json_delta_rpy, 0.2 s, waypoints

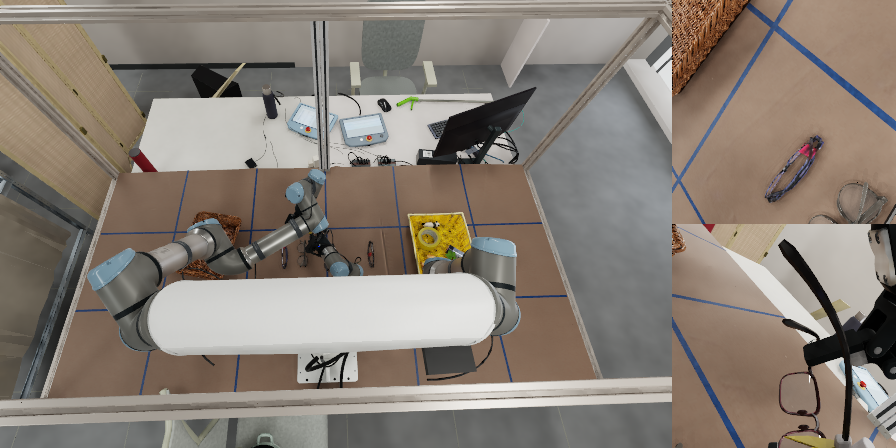R 547 56 106, 85 39 -35, 53 -59 62, 40. L 528 138 175, -35 38 -86, 55 -66 -52, 88. Camera -163 -16 1585, 45 -3 -89, -4 -100 1

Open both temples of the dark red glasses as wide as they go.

{"right": {"position": {"x": -0.1, "y": 0.1, "z": -0.1}, "rotation": {"roll": 0.1, "pitch": 0.0, "yaw": 0.0}, "grip": 0.00}, "left": {"position": {"x": 47.4, "y": 51.0, "z": 5.4}, "rotation": {"roll": -1.0, "pitch": -0.9, "yaw": 0.6}}}
